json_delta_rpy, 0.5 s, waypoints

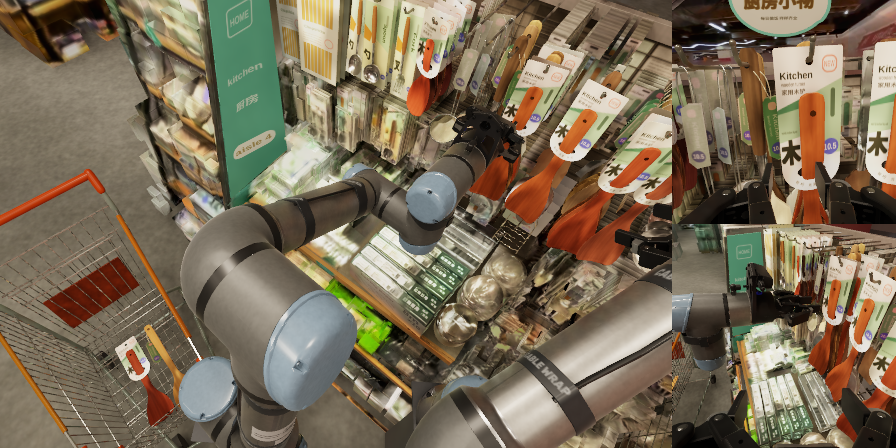R 219 -415 1416, 69 49 -53, 57 -82 -1, 88. L 510 -298 1341, 81 -57 -13, -58 -81 -5, 43. Camera -125 8 1884, 55 3 -84, 7 -100 1

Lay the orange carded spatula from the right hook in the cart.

{"right": {"position": {"x": 0.1, "y": -0.2, "z": 0.0}}, "left": {"position": {"x": -98.6, "y": -74.7, "z": 48.4}, "rotation": {"roll": -6.1, "pitch": -4.0, "yaw": -8.9}, "grip": 0.50}}
